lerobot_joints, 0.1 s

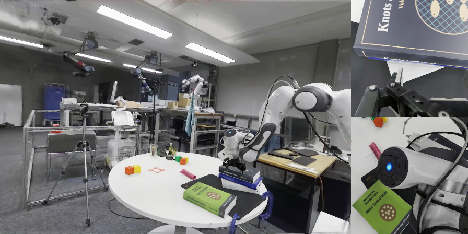R joints 24 29 -30 -120 -37 149 -75, 603 -132 129, 12 -54 -83, -97 -25 2, 87. Camera 68 939 549, 73 -67 -7, -67 -74 8
{"j1.pos": 23.9, "j2.pos": 28.7, "j3.pos": -29.7, "j4.pos": -120.3, "j5.pos": -37.3, "j6.pos": 148.8, "j7.pos": -75.4, "grip.pos": 100}

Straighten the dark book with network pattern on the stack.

{"j1.pos": 15.6, "j2.pos": 23.3, "j3.pos": -24.7, "j4.pos": -119.7, "j5.pos": -29.1, "j6.pos": 148.2, "j7.pos": -94.0, "grip.pos": 100}
